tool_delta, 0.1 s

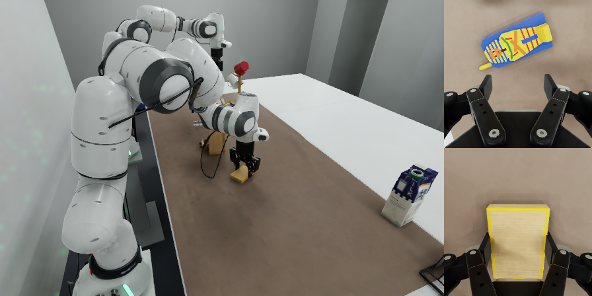R 91 632 814, 0 100 -2, 75 -1 -66, 64. L -33 411 1548, 0 100 -1, 35 -1 -94, 70. Camera 647, 0 53 85, 100 0 0

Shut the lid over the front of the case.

R507506424502502487460 L507513531487509526499
